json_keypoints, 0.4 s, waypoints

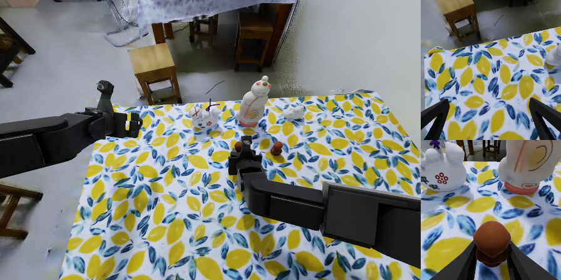R 516 -72 38, 85 10 -52, 11 -99 0, 34. L 551 287 161, 66 -10 -74, -15 -99 1, 96. Base. Camera 217 26 622, 50 0 -86, 1 -100 0
{"right": {"points": [413.7, -83.8, 100.2, 512.9, -45.6, 38.2, 518.7, -99.1, 38.0]}, "left": {"points": [471.7, 299.4, 250.7, 542.3, 229.7, 161.7, 559.6, 344.4, 161.1]}, "base": [0.0, 0.0, 0.000]}

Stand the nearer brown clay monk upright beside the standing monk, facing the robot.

{"right": {"points": [414.9, -84.1, 90.5, 516.2, -62.7, 29.1, 518.4, -82.6, 29.0]}, "left": {"points": [471.6, 299.3, 250.7, 542.0, 229.1, 161.7, 559.5, 344.7, 161.1]}}
